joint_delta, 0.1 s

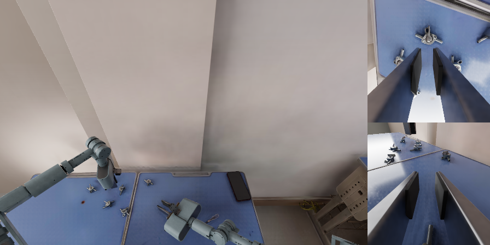R joints 128 -84 -162 -59 62 1 -27, 434 110 35, 53 76 -38, 82 -58 0, 23. L joints -122 -70 136 -82 -32 89 35, 530 361 61, 0 0 -100, -96 -28 0, 16. Base. Camera 72 1 872, 75 1 -66, 0 -100 -1

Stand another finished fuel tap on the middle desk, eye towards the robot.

R500500500500500500500499 L500494504509505493499501 B500500500
